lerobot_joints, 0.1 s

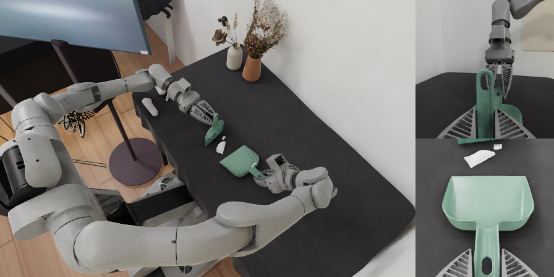R joints 6 -32 -133 -41 66 17 71, 590 -163 52, -6 56 -82, 100 8 -2, 30. L joints 63 45 26 -65 -43 -12 -74, 556 121 136, 26 -96 -13, -96 -26 -1, 19. Camera 150 -450 1113, 29 44 -85, 83 -55 0
{"right_j1.pos": 5.9, "right_j2.pos": -31.6, "right_j3.pos": -133.2, "right_j4.pos": -40.7, "right_j5.pos": 65.9, "right_j6.pos": 17.5, "right_j7.pos": 70.8, "right_grip.pos": 25, "left_j1.pos": 62.9, "left_j2.pos": 45.2, "left_j3.pos": 25.9, "left_j4.pos": -65.5, "left_j5.pos": -43.4, "left_j6.pos": -12.4, "left_j7.pos": -73.6, "left_grip.pos": 16}

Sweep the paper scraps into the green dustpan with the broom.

{"right_j1.pos": 6.6, "right_j2.pos": -30.9, "right_j3.pos": -133.7, "right_j4.pos": -42.3, "right_j5.pos": 65.1, "right_j6.pos": 16.5, "right_j7.pos": 69.6, "right_grip.pos": 0, "left_j1.pos": 62.9, "left_j2.pos": 45.2, "left_j3.pos": 25.9, "left_j4.pos": -65.5, "left_j5.pos": -43.4, "left_j6.pos": -12.4, "left_j7.pos": -73.6, "left_grip.pos": 0}
